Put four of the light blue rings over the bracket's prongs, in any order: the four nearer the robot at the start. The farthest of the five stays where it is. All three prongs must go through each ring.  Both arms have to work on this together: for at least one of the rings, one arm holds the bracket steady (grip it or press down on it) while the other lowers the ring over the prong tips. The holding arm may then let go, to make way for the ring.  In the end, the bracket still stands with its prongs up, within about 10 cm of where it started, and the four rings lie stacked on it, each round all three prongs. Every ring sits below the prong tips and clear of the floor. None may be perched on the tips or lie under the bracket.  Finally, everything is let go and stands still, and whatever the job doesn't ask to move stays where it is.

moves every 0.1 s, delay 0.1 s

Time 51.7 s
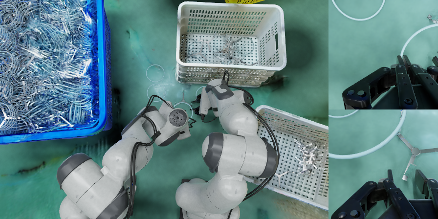C577 R538825326436577506514503599040e559678255 L519807302504599512544487589006e455665232

R498509510503501500500 L511504541507484499495
R498508509504501499500 L509503533505488499495
R498508509504501499460 L507505527504490499495
R498507508503500499460 L506507521504493499495
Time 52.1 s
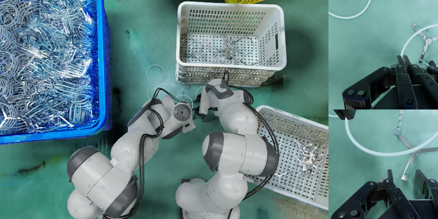C577 R538826327436577507514502599037e559679256 L521809313502598517529483594006e461668238

R498507506502500500463 L504508518504494499495
R498505505502500500473 L504508515504495500495
R500503503501500500483 L504507513503496500495
R500501501501500500493 L504505512503496500495
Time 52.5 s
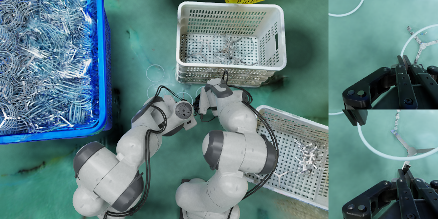C577 R537827328436577509514500599007e559680257 L522812316501598519525481595006e464670241

R501501500500500500494 L505504512503497499495
R501501500500500500494 L505503512503497499495
L504502510503497499495
L504500508503498499495
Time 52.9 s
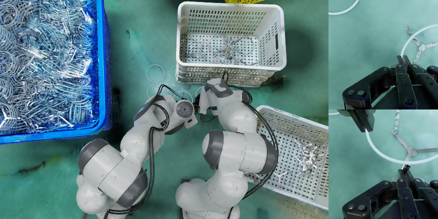C577 R537827328436577509514500599007e559680257 L522814318500598520522481596006e466671242

L503498506503499499495
L503496504
L502495504
L502495504
